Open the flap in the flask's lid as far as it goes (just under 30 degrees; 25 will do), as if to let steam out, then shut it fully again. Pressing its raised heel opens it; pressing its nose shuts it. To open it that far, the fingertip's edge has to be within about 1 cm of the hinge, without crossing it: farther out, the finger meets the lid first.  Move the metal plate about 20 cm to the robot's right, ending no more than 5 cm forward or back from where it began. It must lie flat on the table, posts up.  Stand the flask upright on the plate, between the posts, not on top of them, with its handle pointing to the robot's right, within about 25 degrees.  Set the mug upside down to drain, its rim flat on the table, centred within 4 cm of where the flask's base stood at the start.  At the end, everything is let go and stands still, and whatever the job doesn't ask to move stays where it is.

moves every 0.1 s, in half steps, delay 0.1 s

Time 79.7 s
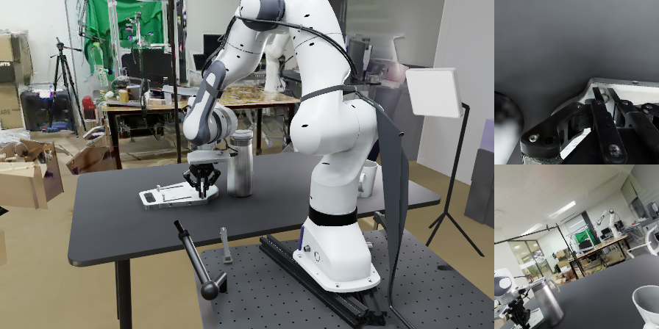C520 R464643558500600501404500471013e520492503

R517500504
R517502504
R517502504
R514500504
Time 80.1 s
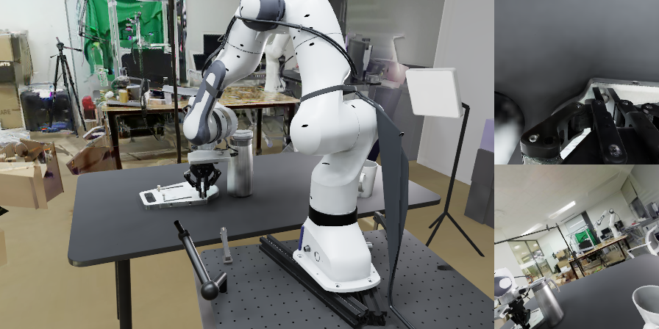C520 R464643558499600501404500471013e520492503

R512502503
R512500503
R511502502
R511502502
R511500502
R511500502
R511502502
R511502502
R511500502
R511500502
R511500502498502499528
R511502502498502499528
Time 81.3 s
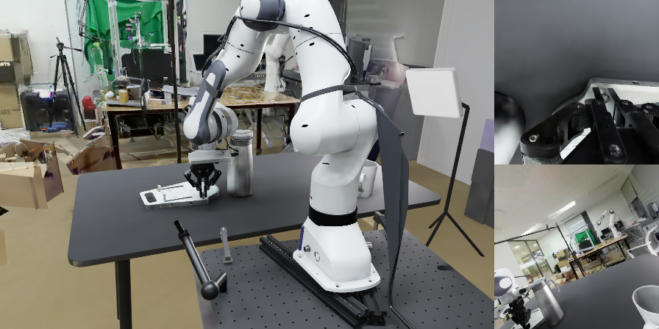C520 R464643558499600501404500471013e520492503

R511500502498502499527
R502498501498500499518
R493496500500500500510
R488494500
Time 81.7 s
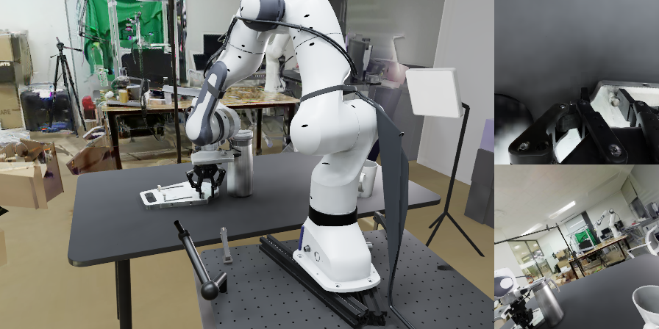C520 R467644558501600500404501473040e521492503

R487494498
R487492498
R486492500
R486492500
R486492500
R486492500
R486476500
R486458500
R488426500
R493398496
R501360491
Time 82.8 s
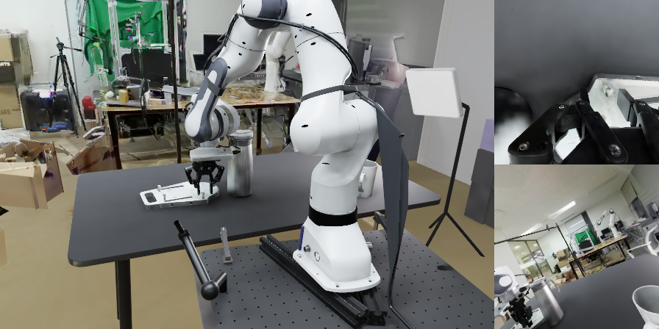C520 R465637560499600502404500473040e523488500

R505332489
R511312490495502497500
R517302492497506498500
R530312505496520499522
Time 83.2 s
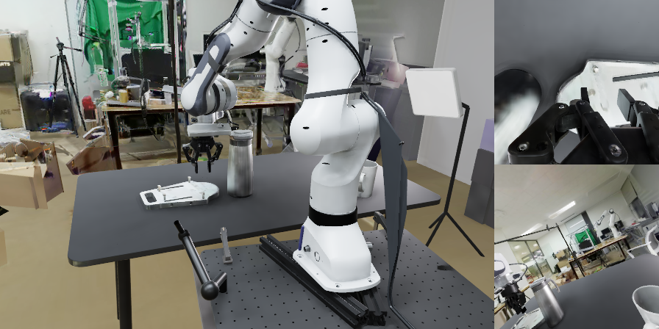C520 R465613560500600502403500474040e531481488

R538324518496532499522
R552350534496544499519
R559372548494552498510
R579404573494552498500
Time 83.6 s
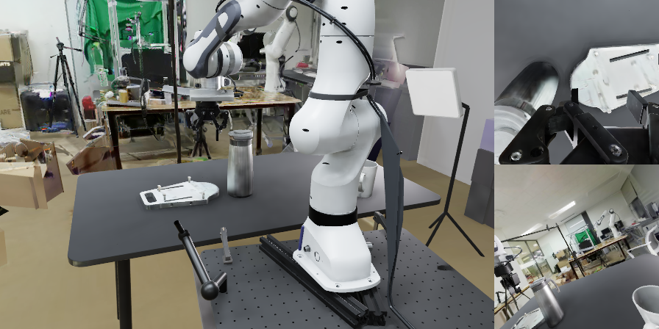C520 R471589564499600503400499491062e539475478

R595430596494548498500
R606460612494542498500
R610480620494536498500
R595494610494528498500
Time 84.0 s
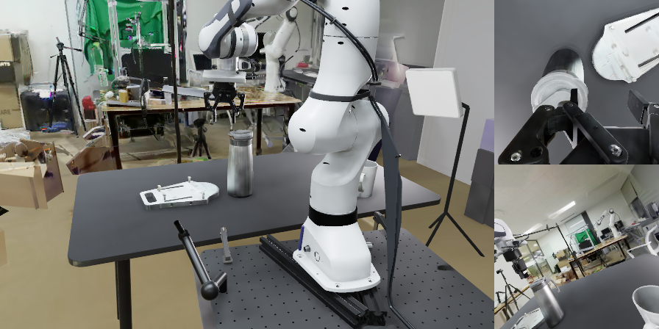C520 R487580579499600503401498513062e543475478

R578502599492522497500
R555506577492514497500
R537504560492510497500
R518502538492506497500
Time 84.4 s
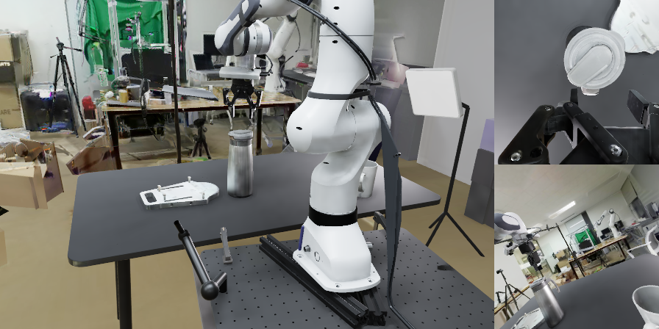C520 R499580591499600503403499523062e543476483

R505500522494502498500
R500500512494500498500
R498500506494500498500
R498500506494500498500
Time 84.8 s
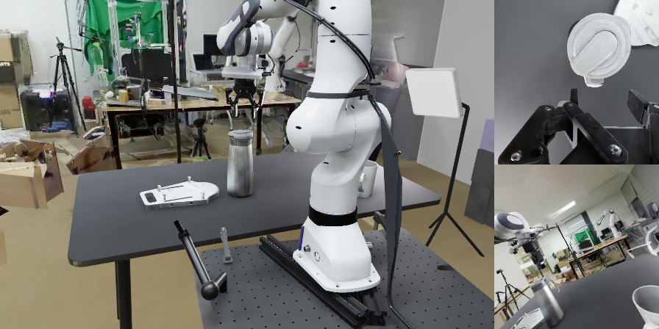C520 R499580593499600503403499524062e542477486

R498500506494500498500
R498500506494500498500
R498500506494500498500
R498500506494500498500
R498500506
R498502506
R499502504
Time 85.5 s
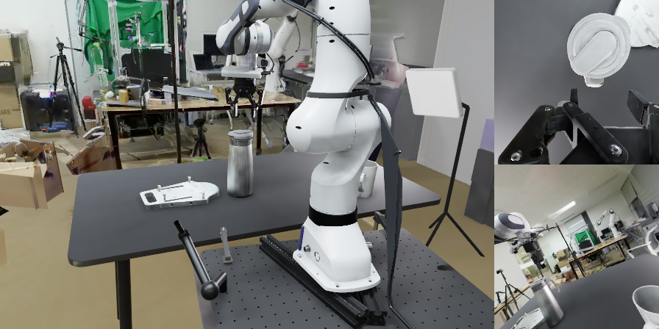C520 R499580594500600501403500524062e542477487

hold
hold
hold
hold
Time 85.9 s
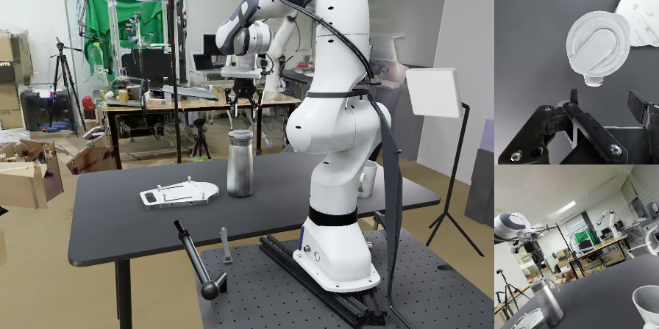C520 R499580594500600501403500524062e541477488

R502516504
R502534508
R503562514
R502580518
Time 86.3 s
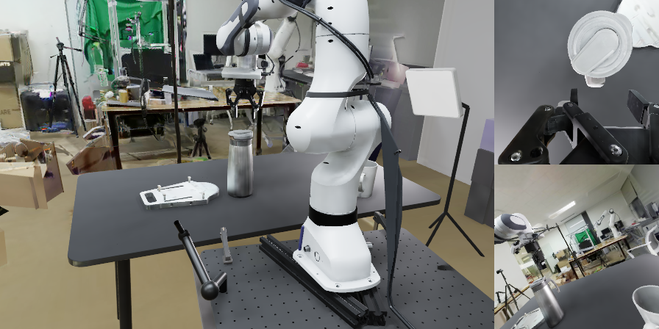C520 R500583594501600499403501524062e541478489

R501578520
R499572516
R499562509
R497550505506498502500
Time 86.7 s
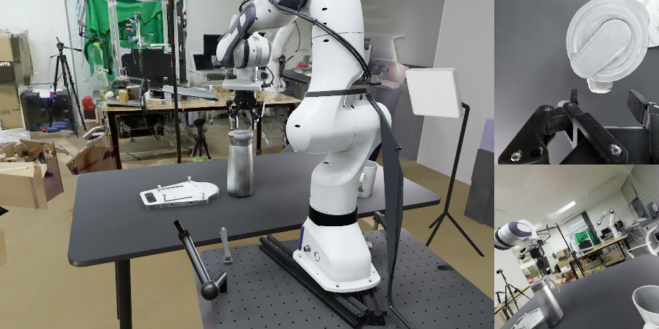C520 R500594596501600498403502524062e539481495

R499542502506498502500
R500532500506500502500
R498526499506500502500
R498524499506500502500
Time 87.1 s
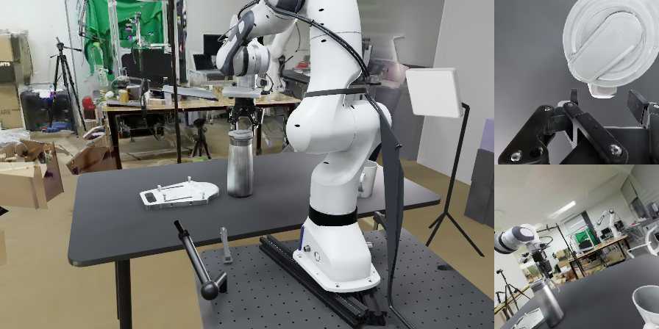C520 R500599597501600497403502524062e538482497

R498524499508500503500
R499526497508500503500
R499526497505500503500
R499522497505500503500
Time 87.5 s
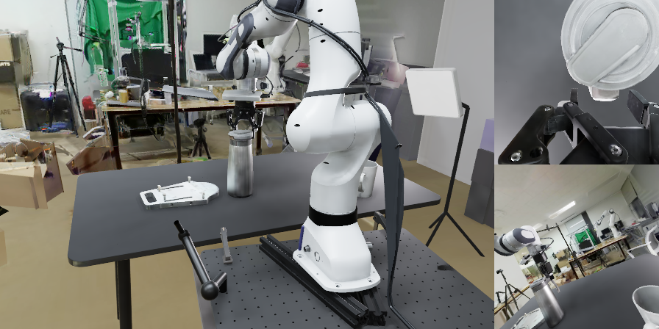C520 R500601597501600498403502524062e537483498

R499516497506500502500
R500510500506500502500
R499506497506500502500
R499506497506500502500
